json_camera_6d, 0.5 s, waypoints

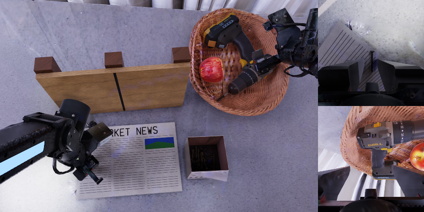R 302 -147 711, -10 -25 96, -91 41 1, 83. L -198 153 690, -2 43 90, -72 -63 29, 25. Camera 709, 1 -42 -91
{"right": {"position": [0.302, -0.147, 0.711], "rotation": [0.393, 0.878, 0.275, -0.914, 0.406, 0.010], "gripper": 0.083}, "left": {"position": [-0.198, 0.153, 0.690], "rotation": [-0.693, 0.644, -0.323, -0.721, -0.629, 0.291], "gripper": 0.025}}

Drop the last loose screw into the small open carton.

{"right": {"position": [0.302, -0.147, 0.711], "rotation": [0.393, 0.878, 0.273, -0.914, 0.406, 0.008], "gripper": 0.084}, "left": {"position": [-0.198, 0.153, 0.690], "rotation": [-0.693, 0.646, -0.319, -0.721, -0.630, 0.289], "gripper": 0.000}}
